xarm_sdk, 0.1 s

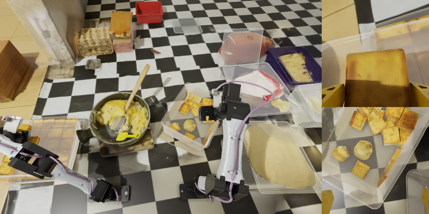R 282 -280 305, 47 -1 -88, 0 -100 2, 94. L 295 704 143, 68 16 -72, -7 -96 -28, 64. Camera -108 -17 967, 55 -3 -83, -3 -100 1
right.set_servo_cartesian([281.9, -280.1, 305.3, 179.0, -27.9, 0.4])
right.set_gripper_position(850)
left.set_servo_cartesian([295.3, 704.5, 143.1, -158.7, -39.5, -17.9])
left.set_gripper_position(579)

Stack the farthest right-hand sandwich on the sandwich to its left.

left.set_servo_cartesian([295.4, 701.9, 143.1, -158.6, -39.4, -17.9])
left.set_gripper_position(677)
